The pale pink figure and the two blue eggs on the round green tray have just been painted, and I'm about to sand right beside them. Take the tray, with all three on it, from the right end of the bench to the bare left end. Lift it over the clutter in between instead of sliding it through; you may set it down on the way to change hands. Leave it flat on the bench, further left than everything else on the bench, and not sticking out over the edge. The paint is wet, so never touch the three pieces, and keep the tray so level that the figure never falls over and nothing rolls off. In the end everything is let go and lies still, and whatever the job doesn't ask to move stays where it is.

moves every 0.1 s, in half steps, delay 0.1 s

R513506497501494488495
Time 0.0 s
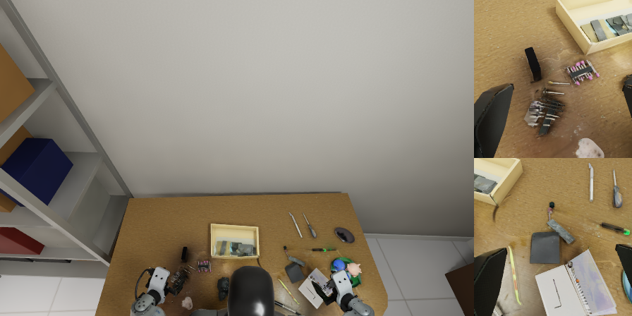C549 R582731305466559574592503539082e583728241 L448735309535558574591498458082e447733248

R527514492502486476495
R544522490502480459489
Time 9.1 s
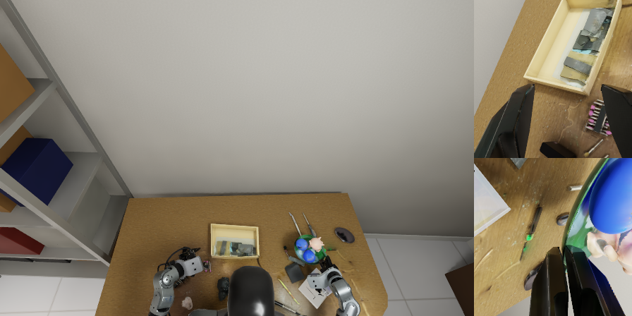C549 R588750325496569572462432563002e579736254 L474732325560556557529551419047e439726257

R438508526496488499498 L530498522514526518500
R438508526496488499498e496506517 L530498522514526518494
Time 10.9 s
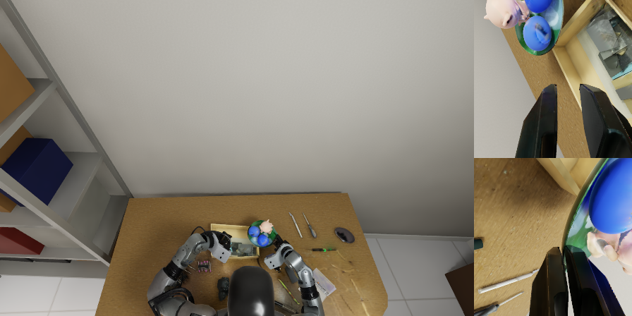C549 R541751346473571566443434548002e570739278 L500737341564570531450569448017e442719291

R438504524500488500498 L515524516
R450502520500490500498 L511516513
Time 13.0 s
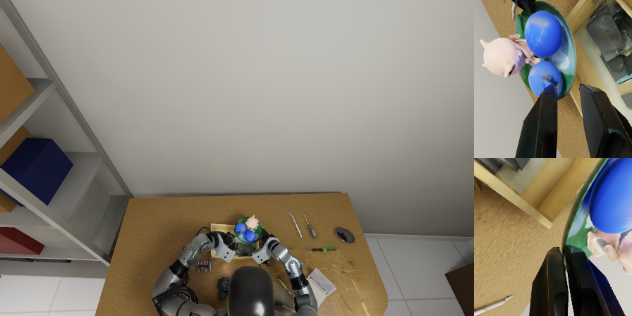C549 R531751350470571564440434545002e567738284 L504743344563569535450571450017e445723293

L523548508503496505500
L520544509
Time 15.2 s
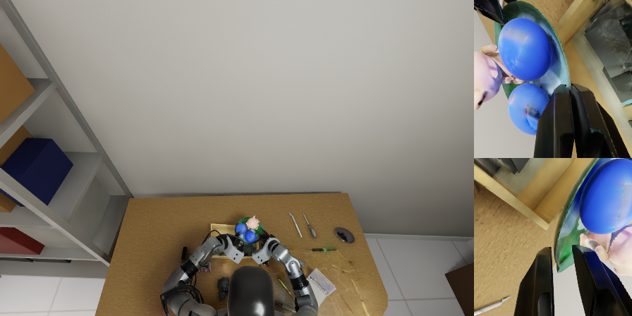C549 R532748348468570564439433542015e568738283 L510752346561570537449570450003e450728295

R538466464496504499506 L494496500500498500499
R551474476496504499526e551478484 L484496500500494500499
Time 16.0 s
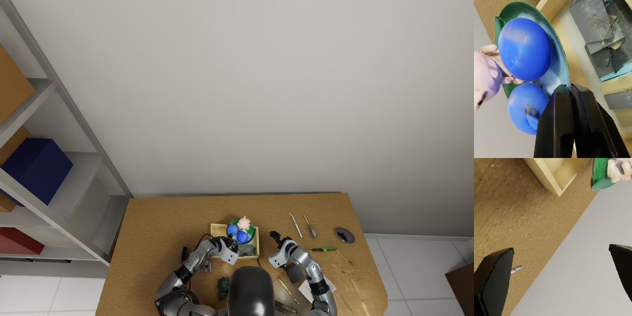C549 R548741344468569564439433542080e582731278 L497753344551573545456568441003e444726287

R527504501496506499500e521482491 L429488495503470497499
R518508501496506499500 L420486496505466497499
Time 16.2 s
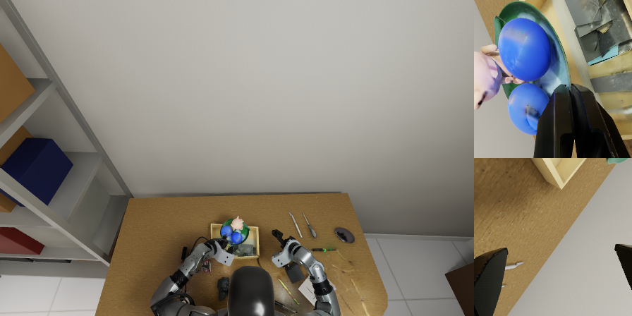C549 R549741344468569565439433542081e583730278 L492754343548573549460567438003e441725284

R511510499 L414484497505462497499
R515508500 L408484497505460497499
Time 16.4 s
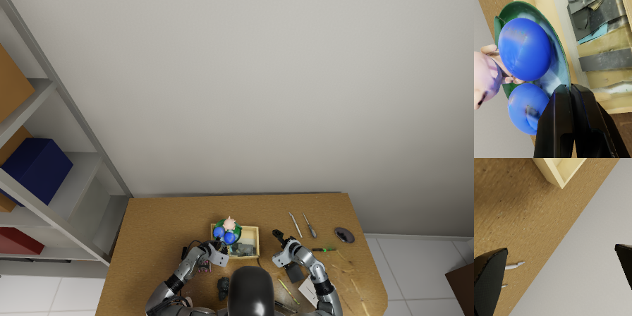C549 R549741344467569564440432542081e583729278 L484754342542573553467567434003e439723279

R515508500497506497500 L405482501505458497499
R512506501 L404482503507458498499
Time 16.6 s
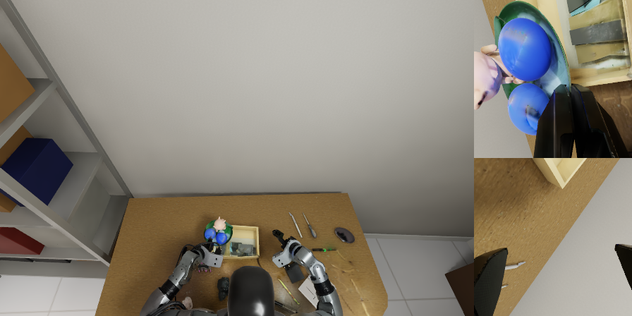C549 R549742344468570564440433543081e584729277 L476754341535573558476567430003e437722274

R510504501 L402482504507458498499
R508504500 L400484504506458500499
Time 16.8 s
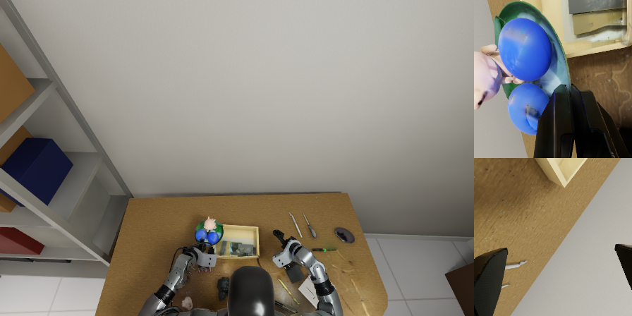C549 R550742344468570564440433544081e584729277 L468753341528573562485567428003e436720269

R506502501 L398484505506458500499
Re508490500 L395488507504456499499
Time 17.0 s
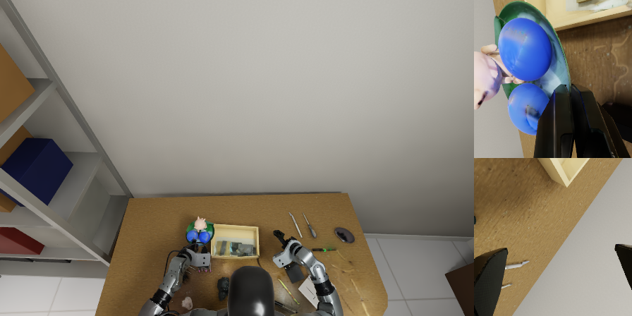C549 R550742344469571564440434545081e584729277 L457752341518572567496568427003e435720265

Re508490500 L396492505504456499499
L396494505502456500499
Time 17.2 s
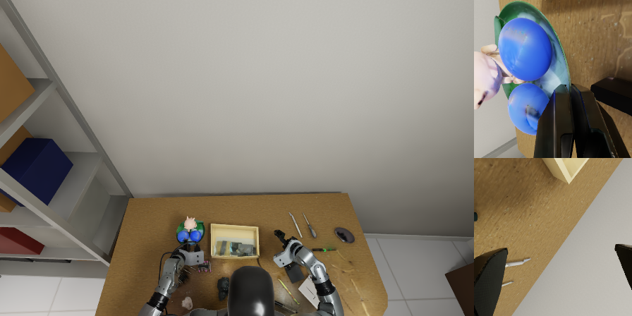C549 R552742344471571564440434545081e584728277 L449752341510572569506569428003e435720263

R490500498 L394496502502456500499
R494498499 L392498504502456500499
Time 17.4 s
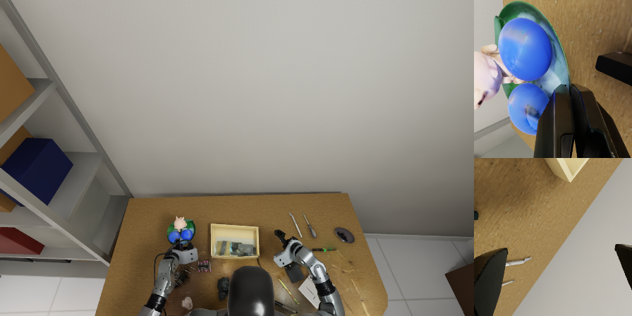C549 R551743344470571564440434545081e585728277 L442751342503571570512569429002e435720263

R496498499 L390500501500456500499
L396500503500456500499
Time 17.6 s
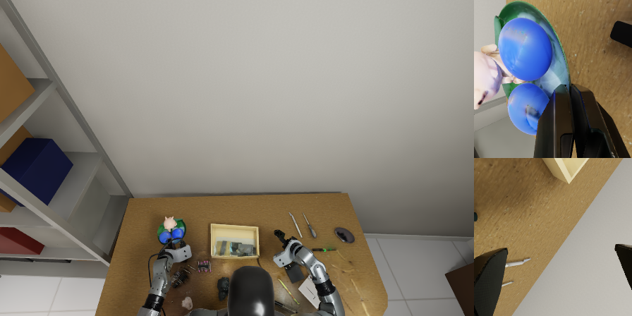C549 R551742344470571564440434545081e585728277 L433752342494571570521569431002e435720263

L402498504500460502499
L410502504500464502499
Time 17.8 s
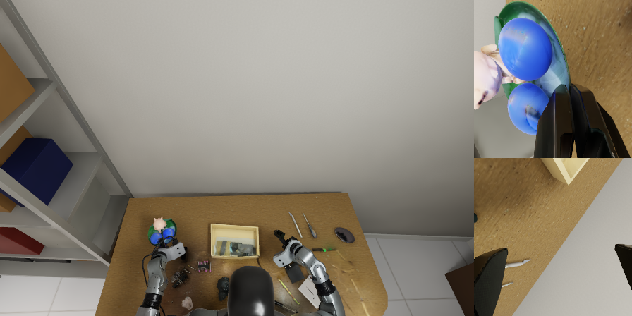C549 R551742344470570564440434545081e585728277 L425751343486571569530570435002e435720265

L417512502498468501499
L428528500498472501499
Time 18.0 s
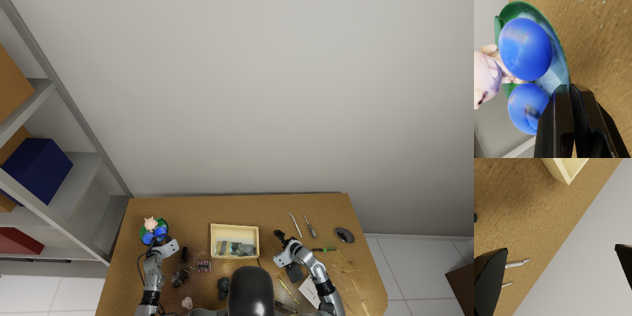C549 R551742344470570564440434545081e585728277 L418752343480571567536570438002e435720266

L434540500497474503499
L445560498497480503499
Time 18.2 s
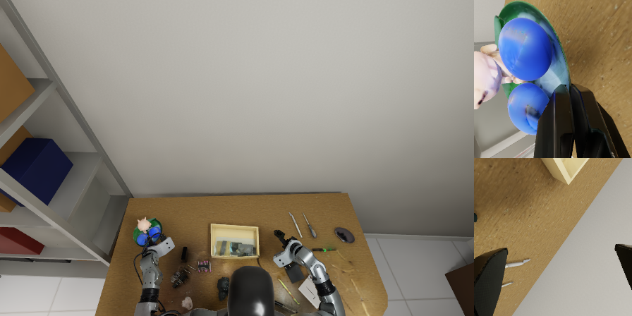C549 R551742344470570564440434545081e585728277 L412756344474571566542570442002e436722269

L451574496495482503499
L460580494495488505499
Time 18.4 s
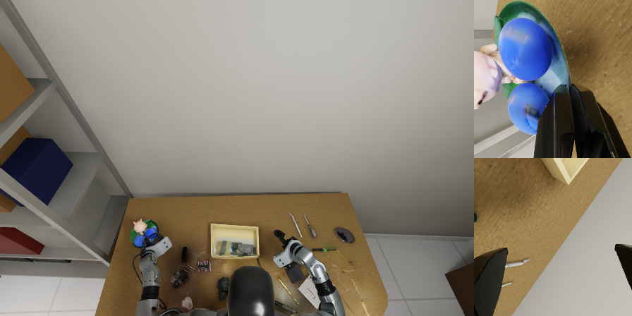C549 R551742344470570564440434545081e585728277 L410761344472571564545569443002e437724271

L468578496497492505499
L479568495497496505499
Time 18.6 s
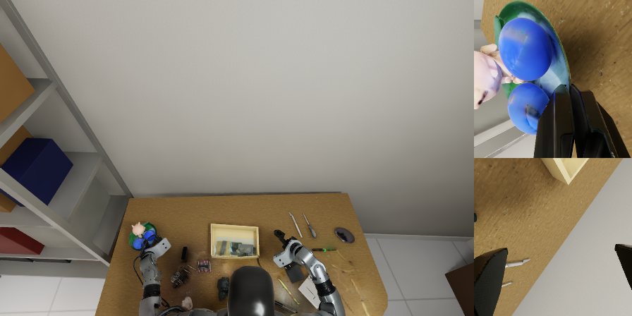C549 R551742344470570564440434545081e585728277 L407769344470571563547569445002e439727273

L485558494497498505499
L491540494497500505499
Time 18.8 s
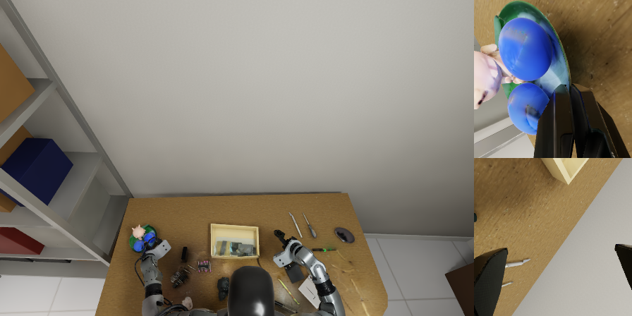C549 R551742344470570564440434545081e585728277 L406773344469571563548569445002e440728274

L493530494497500505499
L495518497497502505499
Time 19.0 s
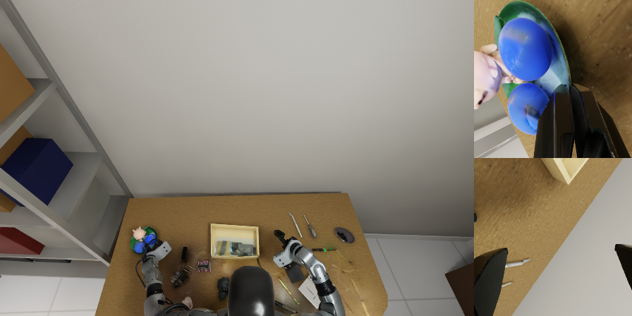C549 R551742344470570564440434545081e585728277 L406776344469572562548569445002e441729275

L494514499
L494508499
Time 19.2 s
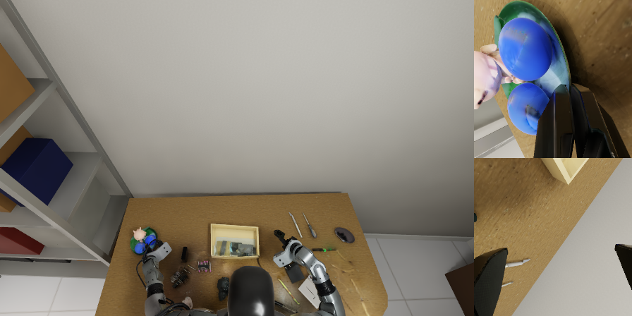C549 R551742344470570564440434545081e585728277 L406777344468571563547569445002e441730276

L497506497
L497504495
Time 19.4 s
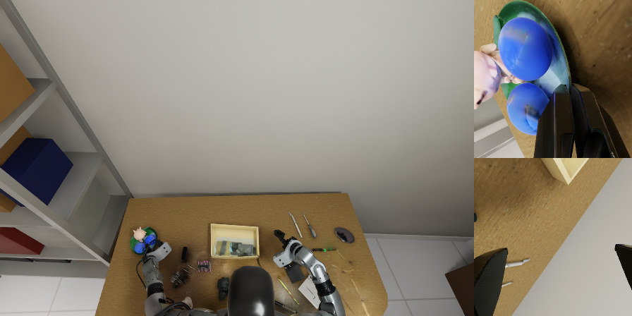C549 R551742344470570564440434545081e585728277 L406777344468571563547569445002e441730276

L499504496
L499504496
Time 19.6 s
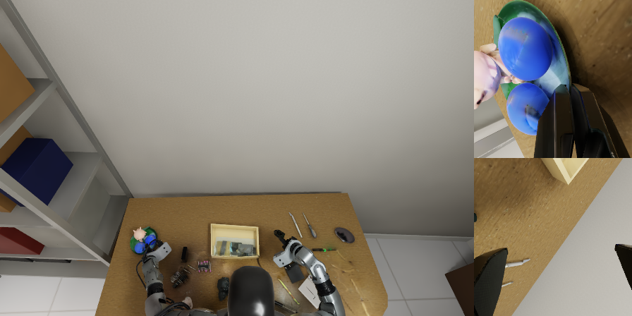C549 R551742344470570564440434545081e585728277 L406777344468571563546569445002e441730276

L499504496
L499504496
L499502498
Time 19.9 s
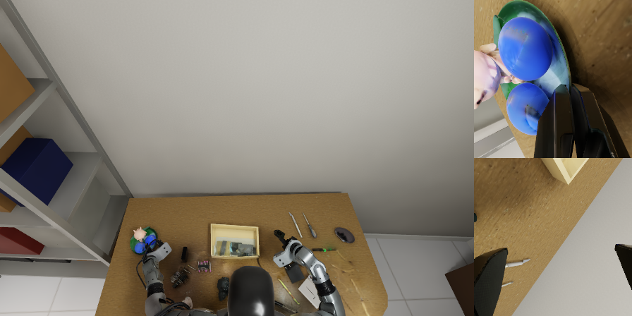C549 R551742344470570564440434545081e585728277 L406777344468571563546570445002e441730276

L499502498
L499502496
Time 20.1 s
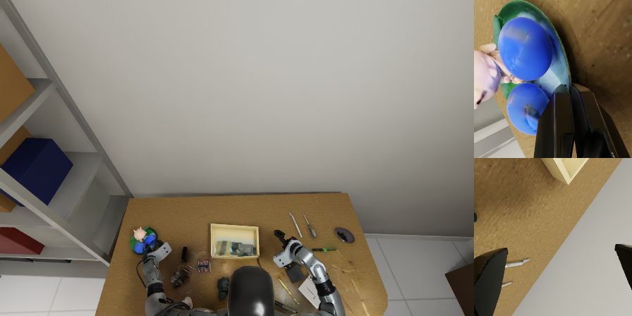C549 R551742344470570564440434545081e585728277 L406777344468571563546570444002e441730276

L499502496
hold
hold
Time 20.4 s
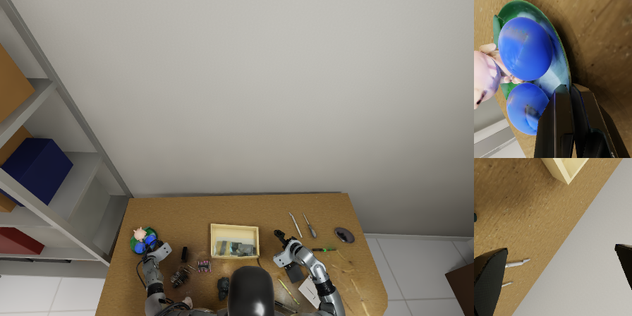C549 R551742344470570564440434545081e585728277 L406777344468571563545570444002e441730276

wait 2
L498500500500498500514
L498498500500498500511
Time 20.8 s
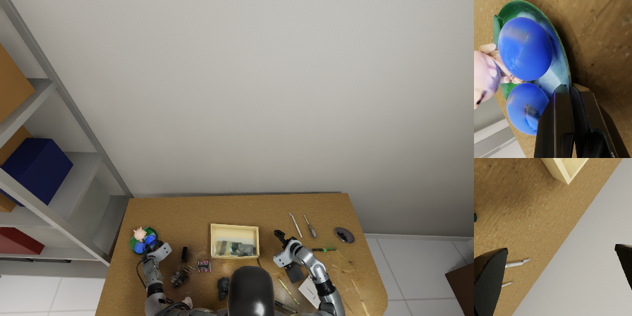C549 R551742344470570564440434545081e585728277 L406777344468571562545569444005e441730276

L498492500500500500507
L503492497
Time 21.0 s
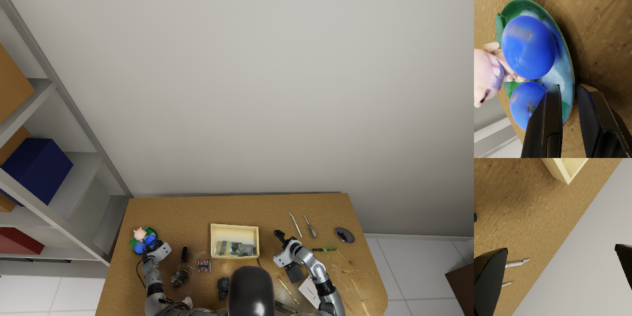C549 R551742344470570564440434545081e585728277 L405777344467571562545570444012e441729276

L507482487
L513472483
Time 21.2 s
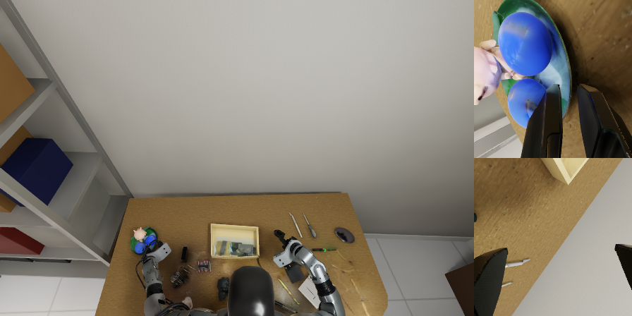C549 R551742344470570564440434545081e585728277 L405776341467573560544568442012e440729273

L522446477506500500510
L529428474509498498510
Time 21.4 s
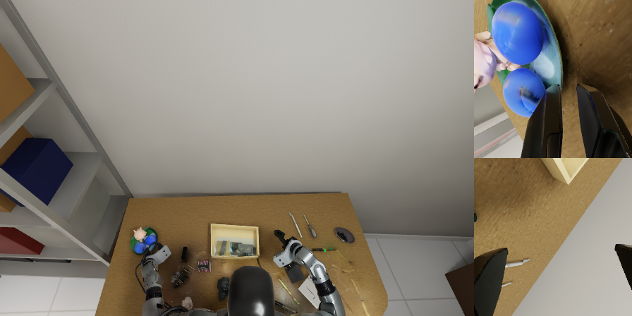C549 R551742344470570564440434545081e585728277 L406774338467573559544568441016e439728269

L531412475509500498525
L531404477509500496520
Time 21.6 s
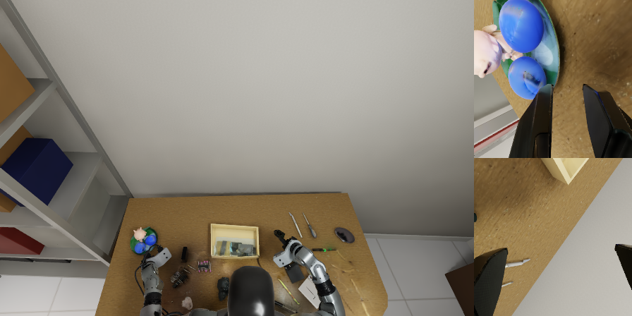C549 R551742344470570564440434545081e585728277 L409767333466573559544568441035e437724263

L524416485509500496520
L519432490509498496510
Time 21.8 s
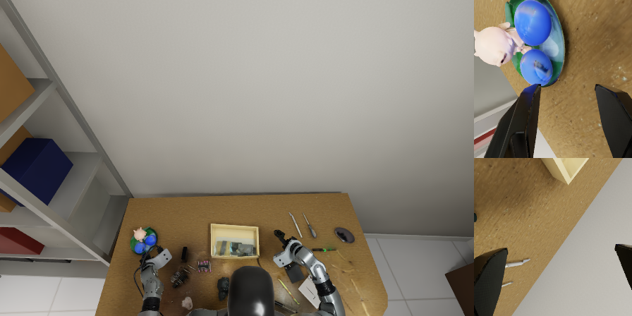C549 R551742344470570564440434545081e585728277 L411762331467573560545568441045e437723260

L510458501509498498505
L503476503506498500500
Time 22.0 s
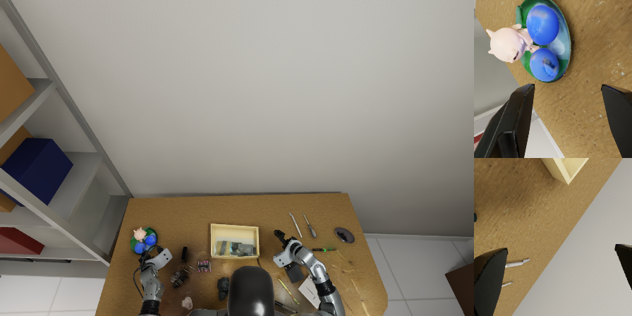C549 R551742344470570564440434545081e585728277 L412758331467572561545568443050e436722259

L499488504
L500492502
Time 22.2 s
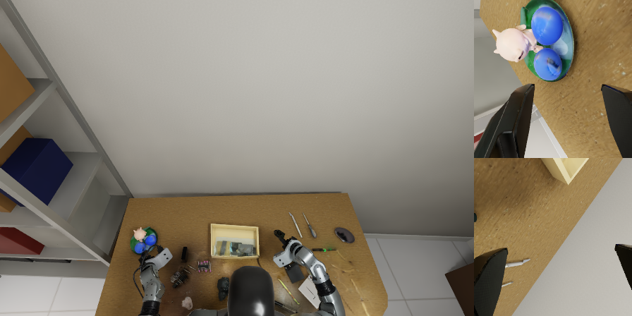C549 R551742344470570564440434545081e585728277 L412758331467572561545569443050e436721258

L499492504
L499494504
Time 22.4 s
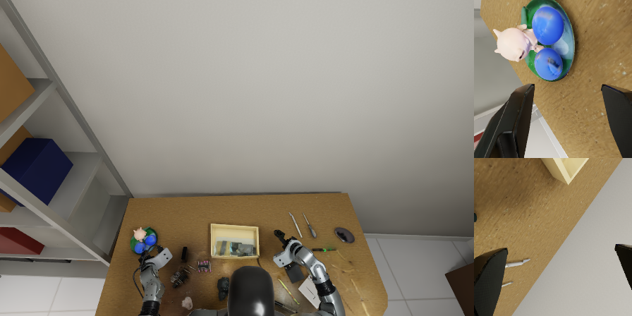C549 R551742344470570564440434545081e585728277 L412757331467572561545569444050e436721258

L498496501
hold
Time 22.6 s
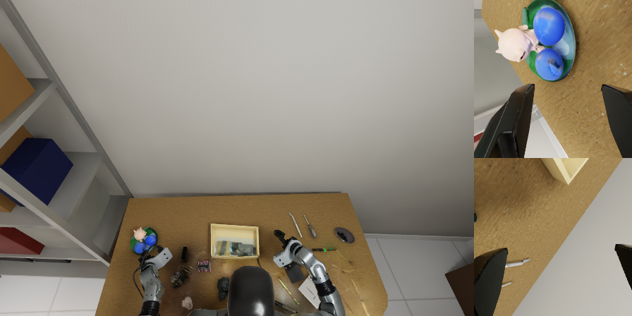C549 R551742344470570564440434545081e585728277 L412757331467572561546569444050e436721258

hold
hold
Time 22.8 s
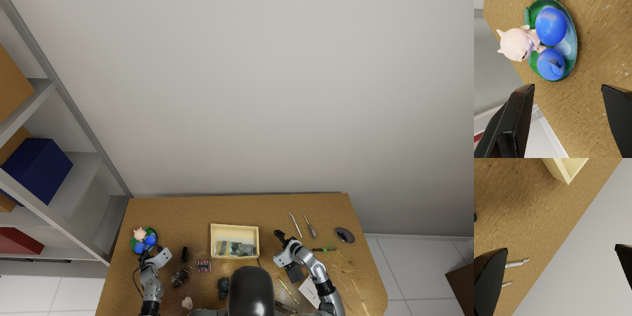C549 R551742344470570564440434545081e585728277 L412757331467571562546569444050e436721258

hold
hold
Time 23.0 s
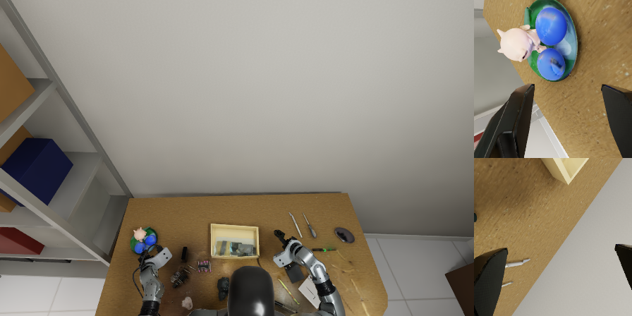C549 R551742344470570564440434545081e585728277 L412757331467571562546569444050e436721258

hold
hold
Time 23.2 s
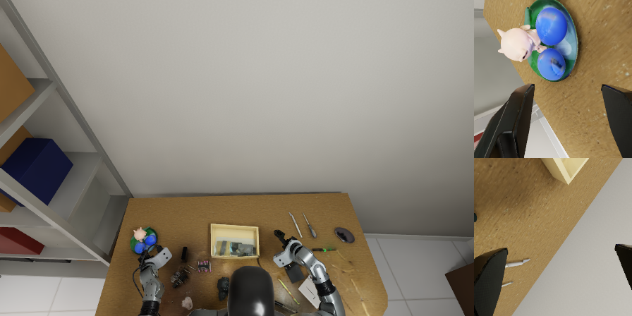C549 R551742344470570564440434545081e585728277 L412757331467571562546570444050e436721258

hold
hold
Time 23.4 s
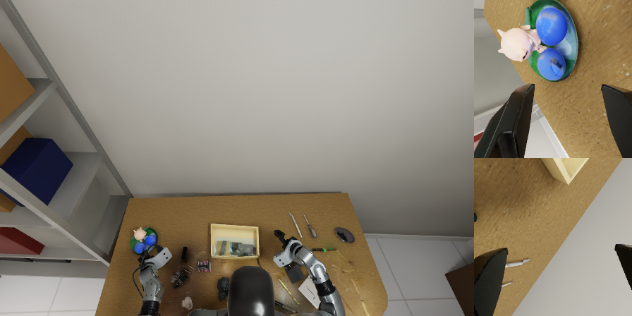C549 R551742344470570564440434545081e585728277 L412757331467571562546570444050e436721258

hold
hold
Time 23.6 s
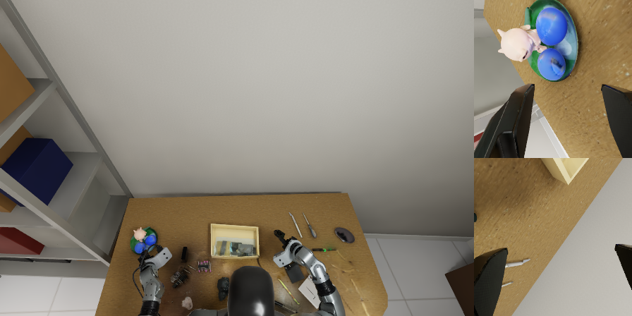C549 R551742344470570564440434545081e585728277 L412757331467571562546570444050e436721258

hold
hold
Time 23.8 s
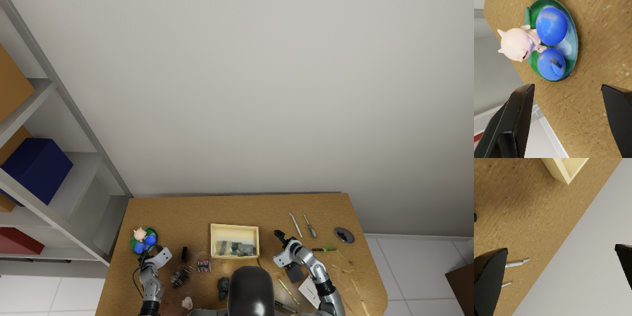C549 R551742344470570564440434545081e585728277 L412757331467571562546570444050e436721258

hold
hold
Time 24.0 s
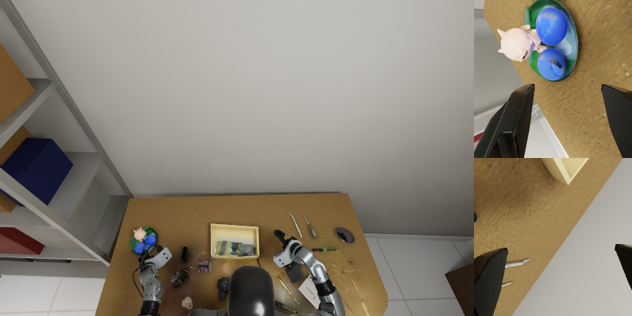C549 R551742344470570564440434545081e585728277 L412757331467571562546570444050e436721258

done
